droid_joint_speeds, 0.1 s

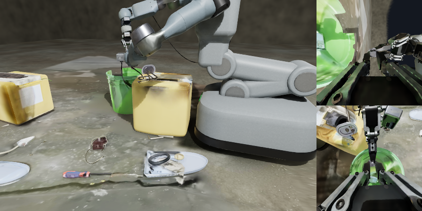R joints -141 -68 82 47 56 19 -82, 580 -121 432, -23 41 -88, 87 50 0, 14. L joints 7 -53 56 -87 -150 5 14, 578 -115 430, 49 -87 -8, 4 -7 100, 16. Camera -60 1206 633, 28 -88 -38, -95 -30 0

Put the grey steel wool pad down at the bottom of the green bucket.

[0.00, 0.00, 0.00, 0.00, 0.00, 0.00, 0.01, 0.92, 0.02, 0.02, -0.01, -0.05, -0.01, -0.09, -0.01, 0.69]
